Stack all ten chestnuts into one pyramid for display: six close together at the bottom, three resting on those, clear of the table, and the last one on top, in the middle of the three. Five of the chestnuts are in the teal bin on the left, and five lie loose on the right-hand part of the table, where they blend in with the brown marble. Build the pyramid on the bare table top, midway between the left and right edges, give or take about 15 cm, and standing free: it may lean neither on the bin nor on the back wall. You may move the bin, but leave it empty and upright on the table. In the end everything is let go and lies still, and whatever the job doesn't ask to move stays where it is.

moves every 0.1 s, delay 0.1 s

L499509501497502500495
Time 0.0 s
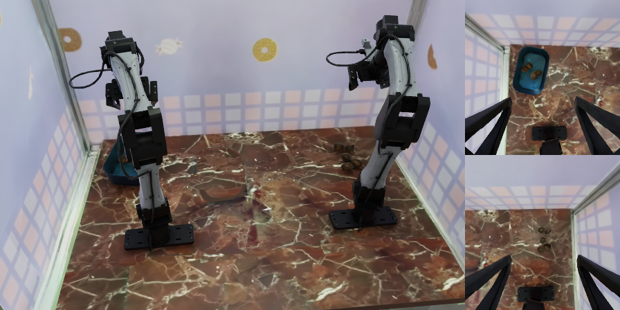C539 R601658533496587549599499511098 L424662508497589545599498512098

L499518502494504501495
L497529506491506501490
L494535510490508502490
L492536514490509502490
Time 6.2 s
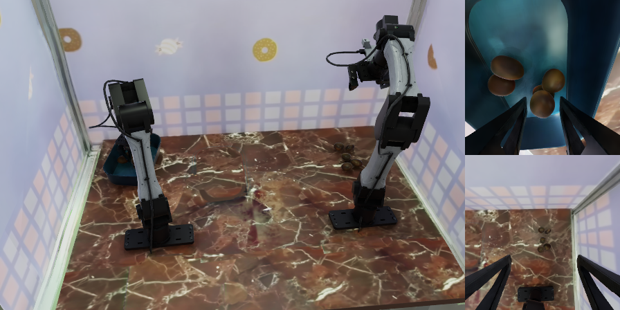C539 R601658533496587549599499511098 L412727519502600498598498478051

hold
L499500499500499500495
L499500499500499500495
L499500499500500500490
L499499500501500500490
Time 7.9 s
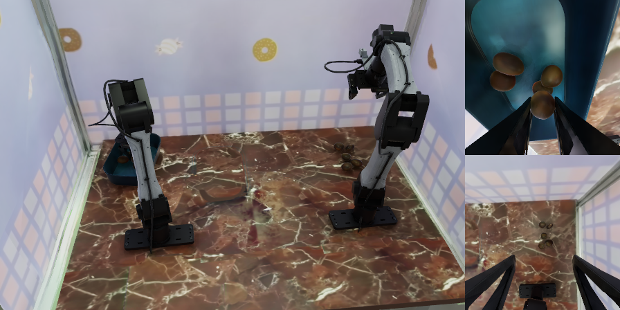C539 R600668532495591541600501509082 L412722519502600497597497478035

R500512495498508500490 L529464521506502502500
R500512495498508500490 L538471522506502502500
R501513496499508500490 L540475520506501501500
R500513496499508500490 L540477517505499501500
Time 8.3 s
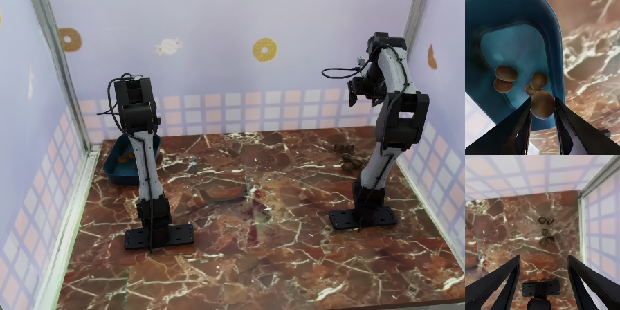C539 R600674530497593535600502503067 L423717524501600498596499472035

R500513495498508501490 L541478515505499501500
R500512495498508501490 L542480514505499501500
R500513496498507500490 L542482510505499501500
R500513496499507500494 L542484509504499501500
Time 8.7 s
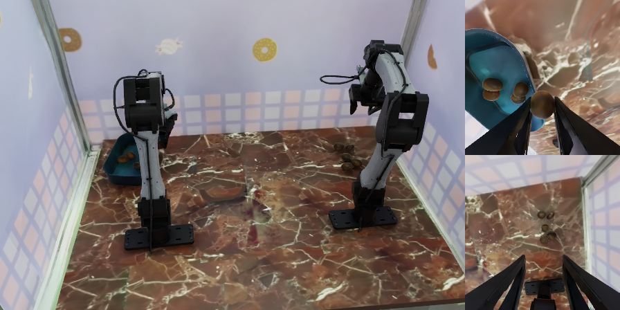C539 R599680528498595530600503498051 L436715527500600499595499468035

R500513496498507500500 L543485506504498500500
R500512495498508500500 L543486505504498500500
R500513496499508500500 L543488502503498500500
R500514497498508500500 L544489501503499500500
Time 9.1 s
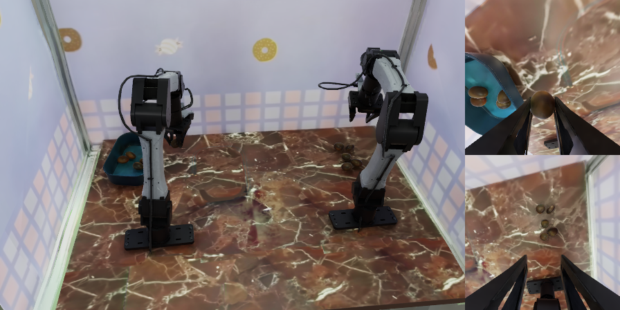C539 R599687526499597524600503492050 L450714527500600499594500466035

R500514497498508500500 L544490499
R500514498498507500500 L543491497502499499500
R500515498498507500500 L543493495
R500516499497507500500 L543494494502499499500
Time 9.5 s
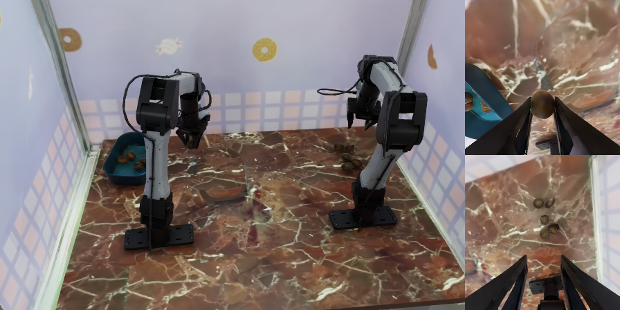C539 R599692524499598520599504487050 L463714525499600499593500463035

R500517500497507500500 L544496491501499499500
R500518501496508500500 L543497489501499499500
R500519501496508499500 L542498486501499499500
R500519502496507499500 L542499484500499499500
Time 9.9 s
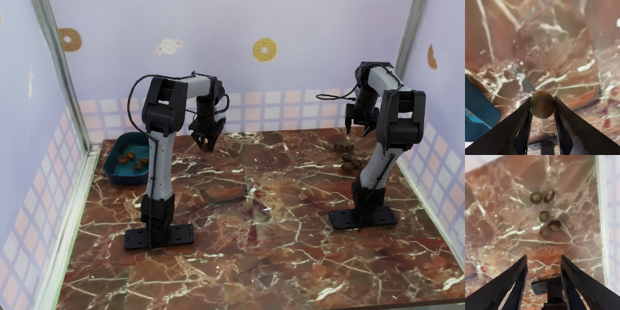C539 R598698523499599515598504481050 L477715521499600499591500459035

R500519502496507499500 L541501482
R501520502495507500500 L541503481500499499500
R501520502495507500500 L540504480
R500520502496507500500 L539505477499499499500
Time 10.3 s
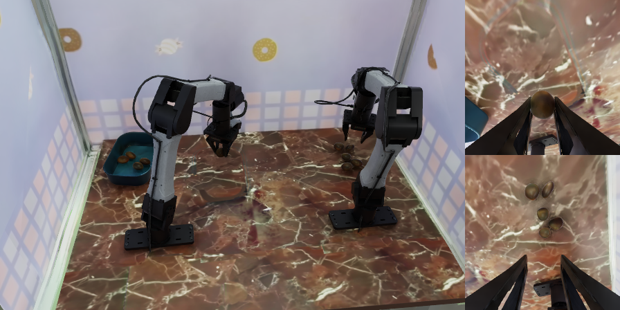C539 R598705523500600509597503476050 L490715515499600499590501456035

R500519502496508500500 L537507475
R500519502496508500500 L537507474499499499500
R500519502496507500500 L534508474
R500517502496507500500 L530507476499499499500
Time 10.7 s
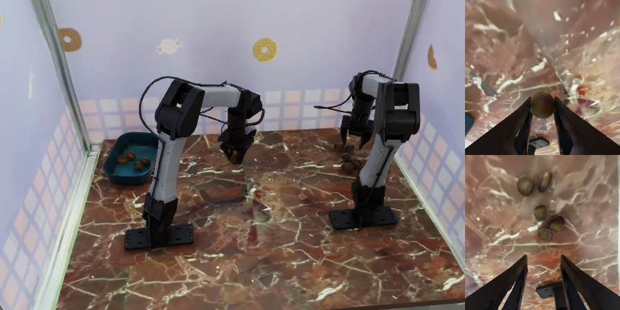C539 R598711523499600504596502471050 L501718508499600500588501453035

R500514502497506500500 L524507480
R500514503497505500500 L520507483
R500515502497505500500 L516507485499498500500
R499516502498505500500 L514507486
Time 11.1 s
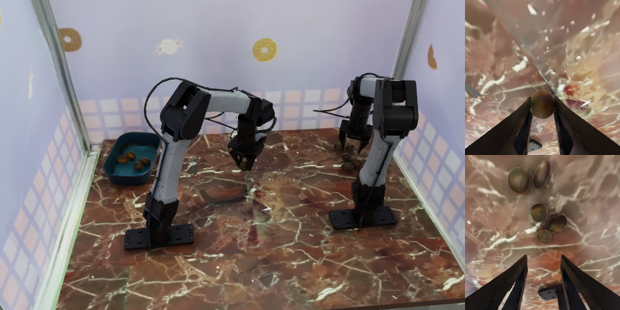C539 R598716523499600499595500467050 L507720504499600500588501453035

R499513501498505500500 L511505489499499500500
R500510501499504500500 L509505491
R499510502 L508506493
R499508502 L507506493
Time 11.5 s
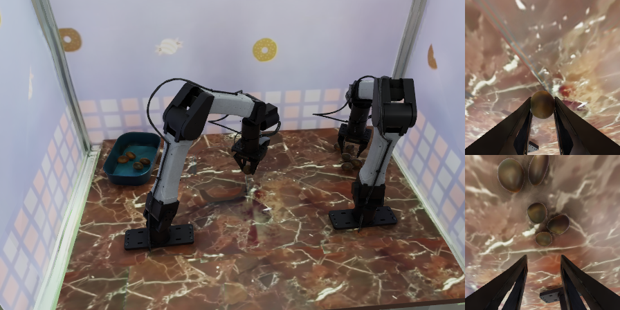C539 R598720523499600498594500465050 L510722502499600500588501452035

R499508502 L506507494
R499509502 L505508495
R499508502 L504507495
R499506501 L503504494
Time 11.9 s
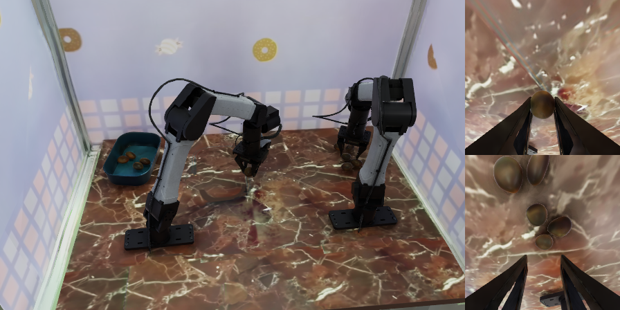C539 R598722523499600498594500465050 L510724502499600500588501453035

R499503502 L504501494
R499502502 L505500495
R499502502 L505500495
R499502502 L504500495
R499502502 L504500495
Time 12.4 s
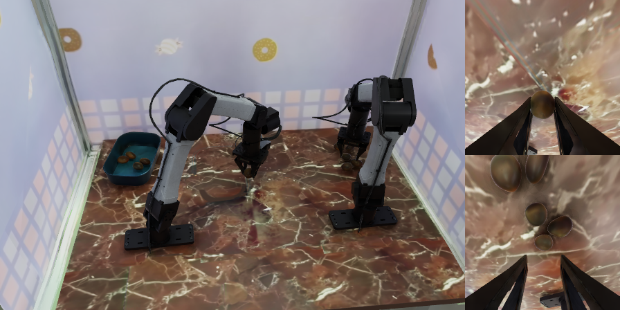C539 R598722523499600498594500465050 L510725501498600499588501453035

R500502501 L504500495
L505500496
L505500496
L504500496
